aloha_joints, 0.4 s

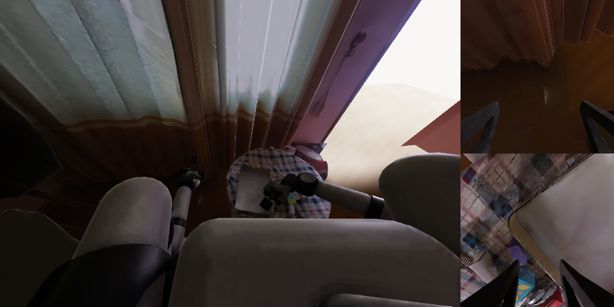R joints -8 62 -47 -126 -55 2 -72, 350 -149 99, -1 2 -100, 69 73 0, 43. L joints 17 16 2 -109 -4 42 -3, 529 283 78, 71 14 -69, -3 -97 -22, 89. Torso joints 508. Base. Camera 65 61 722, 70 0 -72, 0 -100 0
[0.303, 0.274, 0.041, -1.903, -0.073, 0.742, -0.044, 0.99, -0.146, 1.075, -0.812, -2.199, -0.964, 0.030, -1.258, 0.48, 0.508, 0.000, 0.000, 0.000]

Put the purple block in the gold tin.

[0.303, 0.274, 0.041, -1.903, -0.073, 0.742, -0.044, 1.00, -0.086, 1.102, -0.766, -2.236, -0.848, 0.262, -1.246, 0.58, 0.508, 0.000, 0.000, 0.000]
